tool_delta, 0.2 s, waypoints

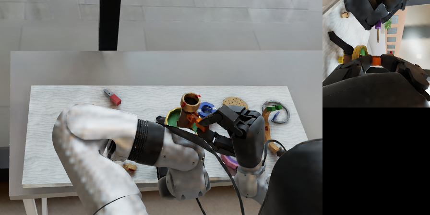R 160 614 459, -92 16 35, -12 -98 12, 11, tips -18 90 121, -16 109 113, -53 60 56. L 88 615 414, -22 2 97, 0 100 -2, 11, tips 1 73 125, 0 90 128, 42 40 58. Camera 780, 11 78 62, 99 -14 0

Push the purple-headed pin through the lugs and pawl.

R500500500500500499489t500500500i500500500m500500500 L508501507502503502489i500500500
